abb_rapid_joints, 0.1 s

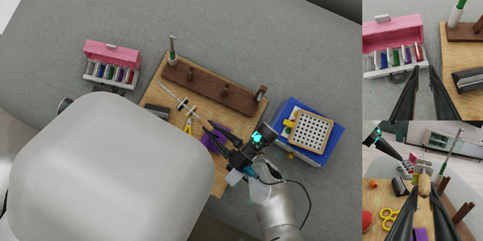R joints -38 -33 63 24 9 24 -46, 255 -43 117, 22 98 -1, 94 -21 28, 13. L joints 13 20 -17 -20 -17 26 20, 230 164 73, 85 3 -53, 7 -100 5, 14. Camera 114 -53 1007, 14 8 -99, 49 -87 0
T_ROB_R: MoveAbsJ [-37.6,-33.4,62.8,24.2,8.6,24.1,-45.5], vmax, fine, tool0;
T_ROB_R: g_MoveTo 13.0;
T_ROB_L: MoveAbsJ [12.8,19.5,-17.4,-19.9,-17.5,25.8,20.5], vmax, fine, tool0;
T_ROB_L: g_MoveTo 13.6;

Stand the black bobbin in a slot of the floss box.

T_ROB_R: g_MoveTo 0.0;
T_ROB_L: MoveAbsJ [8.4,17.8,-27.1,-27.3,-7.1,29.2,33.4], vmax, fine, tool0;
T_ROB_L: g_MoveTo 14.4;
